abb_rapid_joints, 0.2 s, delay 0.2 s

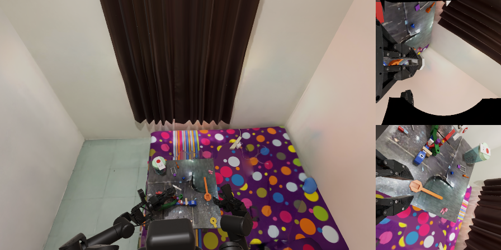R joints 11 -22 -4 -146 32 83 67, 388 -260 153, 55 32 -77, 50 -87 -1, 36. L joints -15 51 -61 -107 75 -16 -12, 423 17 164, 61 -79 -2, -61 -49 62, 14. Camera -40 -46 1335, 65 -2 -76, 0 -100 2
T_ROB_R: MoveAbsJ [10.8,-22.2,-3.6,-146.0,31.9,83.3,66.7], vmax, fine, tool0;
T_ROB_R: g_MoveTo 35.9;
T_ROB_L: MoveAbsJ [-15.4,50.9,-61.0,-107.0,74.9,-15.5,-11.8], vmax, fine, tool0;
T_ROB_L: g_MoveTo 14.0;

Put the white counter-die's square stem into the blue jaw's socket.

T_ROB_R: MoveAbsJ [13.3,-21.0,10.1,-150.1,35.5,71.6,57.4], vmax, fine, tool0;
T_ROB_R: g_MoveTo 26.4;
T_ROB_L: g_MoveTo 0.0;
